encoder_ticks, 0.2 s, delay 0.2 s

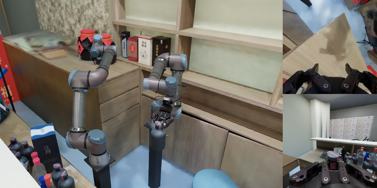R joints 212 -100 106 5 96 2, -377 114 384, -41 89 -21, 91 42 0, 29. L joints 40 -63 48 -103 -80 -15, 640 -179 453, 43 -24 -87, 53 85 2, 88. Camera -1034 904 1119, 63 -62 -46, -70 -71 0
4455,911,3260,2109,3146,2069,29,2504,1333,2598,880,1136,1879,88

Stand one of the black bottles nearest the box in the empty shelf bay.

4603,805,3244,2227,3076,2058,0,2504,1333,2598,880,1136,1879,88
